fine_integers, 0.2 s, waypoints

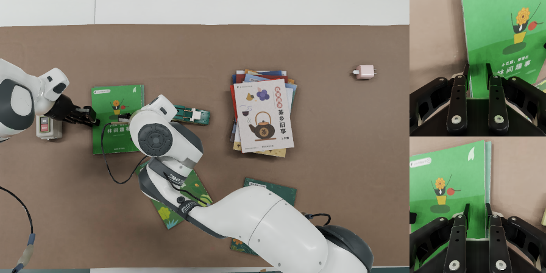R 619 220 25, 33 33 -88, 4 -94 -33, 26. L 597 367 27, -21 -37 -91, 2 -93 37, 26. Camera 455 11 861, 11 0 -99, -1 -100 0
61906,22008,2453,-27568,271,-4804,2609,59684,36721,2720,27444,-291,-2938,2613

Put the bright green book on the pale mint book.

61146,24676,3572,-26850,-58,-4912,2583,60629,33771,1413,27039,-512,-2754,2617
